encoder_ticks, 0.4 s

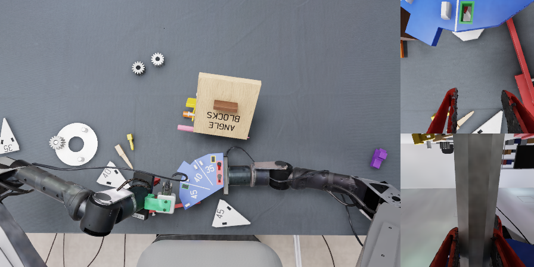R joints -11 140 -69 -84 19 -149, 263 12 105, 2 100 3, -100 2 0, 24. L joints -27 135 -20 30 83 -12, 231 131 172, 14 -32 -94, -96 18 -21, 40. Camera 279 0 995, 11 1 -99, -2 -100 -1
1927,3639,1265,1097,2263,348,24,1744,3588,1818,2393,2997,1906,40

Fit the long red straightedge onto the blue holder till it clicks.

1928,3632,1276,1100,2245,347,0,2011,3539,1803,2588,3009,1826,39
